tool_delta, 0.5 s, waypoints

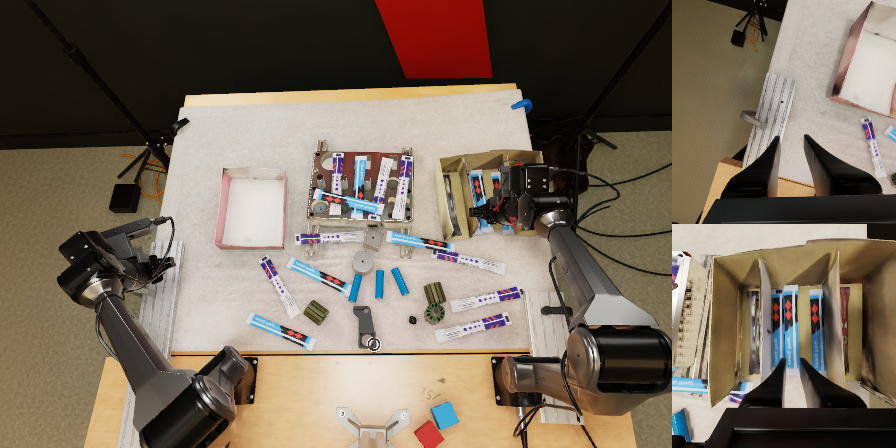R 279 878 380, -6 92 39, 100 5 4, 16. L -446 803 236, -9 95 30, 95 -1 31, 28. Camera 955, -8 92 38, 100 8 0

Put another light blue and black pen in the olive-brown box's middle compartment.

R504462452514498465507 L500500500500500500501
